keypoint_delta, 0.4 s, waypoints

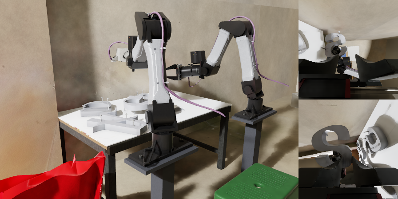R 74 233 1372, -97 12 20, 9 98 -19, 32. L -1 134 1309, 15 -2 99, 3 -100 -2, 59. Camera 378, 0 26 96, 100 0 0

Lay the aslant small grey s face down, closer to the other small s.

R488491497503522495496460508 L502503506505502499506493500
